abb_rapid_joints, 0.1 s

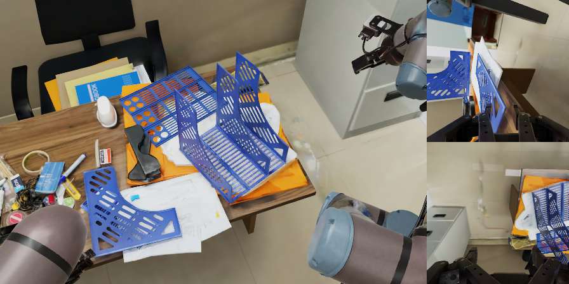R joints 45 -126 111 -95 -69 -42, 379 -364 426, 49 1 -87, -1 100 1, 88. L joints 136 -67 136 -123 -149 40, 285 463 36, 41 -81 -42, -19 37 -91, 36. Camera -295 308 1291, 55 -20 -81, -34 -94 0
T_ROB_R: MoveAbsJ [44.8,-126.4,111.4,-95.4,-69.4,-41.5], vmax, fine, tool0;
T_ROB_R: g_MoveTo 87.6;
T_ROB_L: MoveAbsJ [135.9,-67.0,135.5,-123.0,-148.8,40.4], vmax, fine, tool0;
T_ROB_L: g_MoveTo 35.6;

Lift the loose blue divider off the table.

T_ROB_L: MoveAbsJ [132.6,-65.9,138.5,-131.6,-150.5,35.2], vmax, fine, tool0;
T_ROB_L: g_MoveTo 35.1;
